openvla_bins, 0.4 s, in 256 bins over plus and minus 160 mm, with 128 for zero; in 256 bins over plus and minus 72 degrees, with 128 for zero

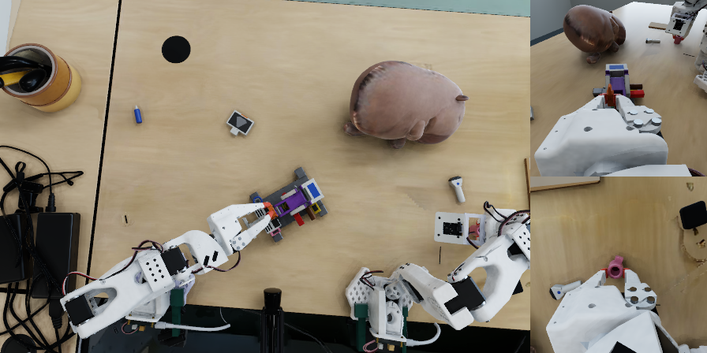R 374 98 635, 16 10 98, -9 99 -8, 18. L 5 63 579, 82 -38 43, 46 89 -9, 7. Camera 669, 0 -12 -99

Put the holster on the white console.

122 123 119 128 127 127 12 127 125 125 127 127 128 44
